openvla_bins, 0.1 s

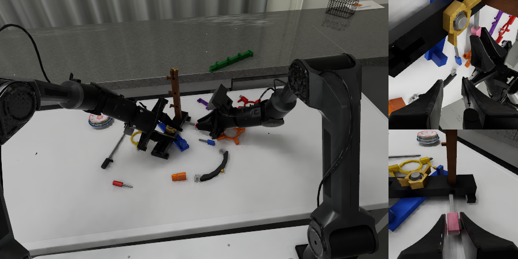R 21 -17 812, -80 16 57, 35 -66 67, 13. L -54 9 717, 77 34 54, 42 -91 -3, 24. Camera 582, -4 -72 -70

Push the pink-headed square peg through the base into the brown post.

128 128 128 128 128 128 0 128 128 128 128 128 128 64
